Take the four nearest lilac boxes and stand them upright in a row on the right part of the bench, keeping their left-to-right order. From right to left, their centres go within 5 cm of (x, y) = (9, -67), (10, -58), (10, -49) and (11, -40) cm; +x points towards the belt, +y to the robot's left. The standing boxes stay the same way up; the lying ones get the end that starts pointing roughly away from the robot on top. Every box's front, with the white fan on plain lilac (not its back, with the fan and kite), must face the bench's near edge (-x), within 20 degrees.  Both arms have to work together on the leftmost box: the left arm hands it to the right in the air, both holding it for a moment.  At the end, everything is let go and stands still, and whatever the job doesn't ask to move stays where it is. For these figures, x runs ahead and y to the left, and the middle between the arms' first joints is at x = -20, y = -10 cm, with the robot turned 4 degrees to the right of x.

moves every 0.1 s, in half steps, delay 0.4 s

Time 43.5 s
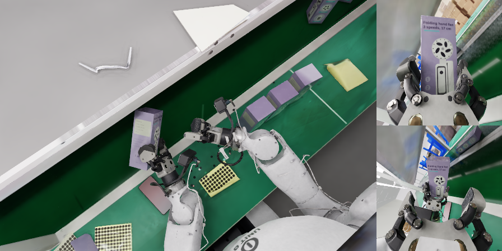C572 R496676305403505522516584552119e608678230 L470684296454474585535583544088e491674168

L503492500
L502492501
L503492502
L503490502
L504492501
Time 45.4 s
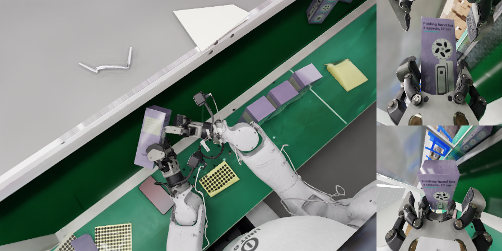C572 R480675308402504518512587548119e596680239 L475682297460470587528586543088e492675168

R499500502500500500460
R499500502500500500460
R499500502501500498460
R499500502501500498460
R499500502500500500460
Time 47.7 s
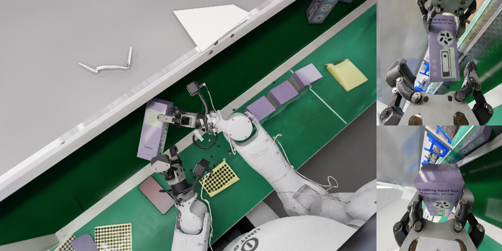C572 R478673318402506518515586549081e593679245 L480683288461469587528586543120e493674160

R622514456537524473490 L454502446
R621516453537524473490 L467502464
R619512446538524471490 L485500483
R619514444536524470490 L495500493e521500493
R608524448534524473490 Le529504495
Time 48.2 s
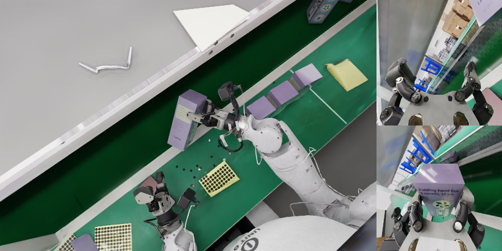C572 R506673320411516542543561567081e612676233 L467684266461470587528586543120e488669141

R600534454532524472490 L496502499
R568558472527520476490 L496502499
R542570490525518479490
R523570500517514485490 Le527502498
R510556503510508490490 Le532504498
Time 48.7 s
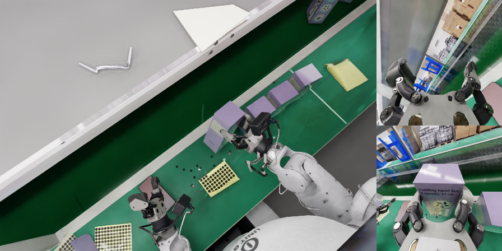C572 R535677309428516567569522569081e631660208 L465684263461470587528586543120e489667137

R502534504505504497490
R499522502
R499508502
Le517502501
Le517502501
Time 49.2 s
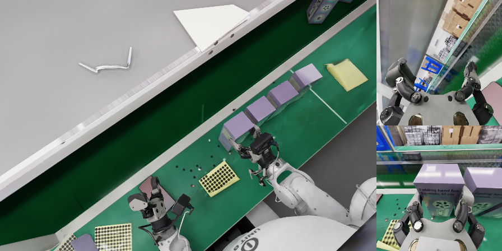C572 R544691308439514578579500561081e631655201 L464684263461470587528586543120e492667137

hold
hold
hold
R500502500500500500515
R500504500500500500515
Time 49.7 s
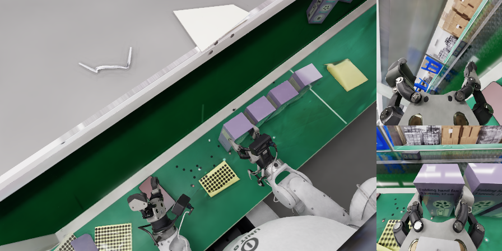C572 R544693308439513579579500561081e631656202 L464684263461470587528586543120e494668137

R500504500500500500512
hold
R501502498
hold
R510500487
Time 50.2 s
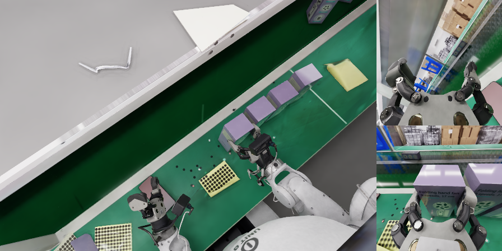C572 R544693308439513579579500561093e631656202 L464684263461470587528586542120e494668137

R517498475
R532494456
R543492442
R548492449500500497526
R548490462498500496526
R539488477498500499517
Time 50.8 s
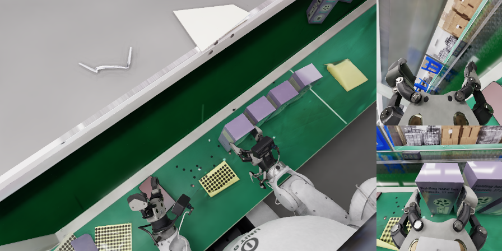C572 R546692305439512579579500561094e632653200 L464684263461470587528586542120e494668137

R530490488
R514494496
R504496498
hold
hold
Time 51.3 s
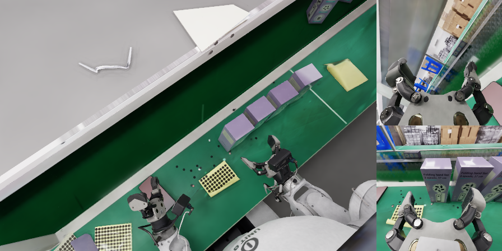C572 R556690296440513579580500561119e637640193 L464684263461470587528586542120e494668137

hold
hold
hold
hold
hold
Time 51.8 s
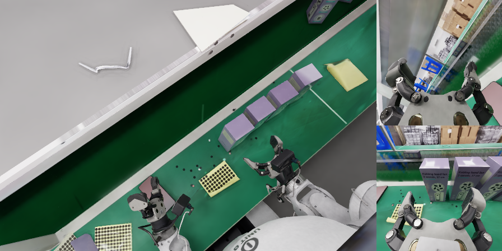C572 R558689295440513579580500561119e638638193 L464684263461470587528586542120e494668137

hold
hold
hold
hold
hold
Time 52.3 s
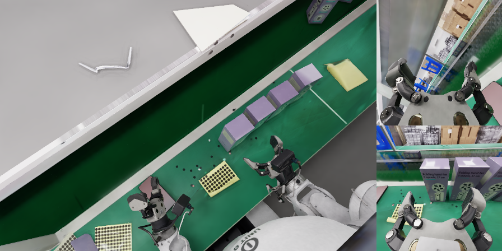C572 R558689295440513579579500561119e638638193 L464684263461470587528586542120e494668137

hold
hold
hold
hold
hold
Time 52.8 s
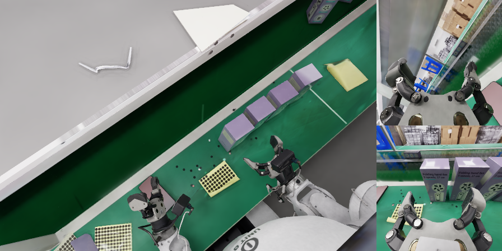C572 R558689295440513579579500561119e638638193 L464684263461470587528586542120e494668137

done
